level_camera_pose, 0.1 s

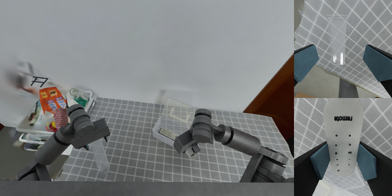R 196 666 274, 3 100 3, -87 4 -50, 42. L -244 656 292, -4 100 6, 88 1 47, 82. Base. Camera 788, 0 75 66, 100 0 0
R549666318503600503413504450042 L439664323496600506588501547082 B500500500

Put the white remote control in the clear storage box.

R546663327504600505421507439031 L439664323496600506588501547081
